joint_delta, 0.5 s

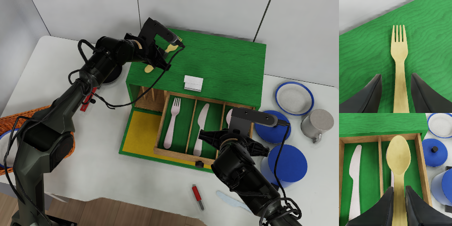R joints 46 81 -67 -37 60 62, 320 -156 261, 61 -10 -79, -11 -99 5, 14. L joints -17 121 -115 -11 44 19, 553 91 241, 60 -36 -72, -52 -85 -1, 34. Camera 12 -48 990, 42 8 -91, 20 -98 0

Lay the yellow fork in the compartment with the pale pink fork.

R439514555496438455486 L495514508502480498499
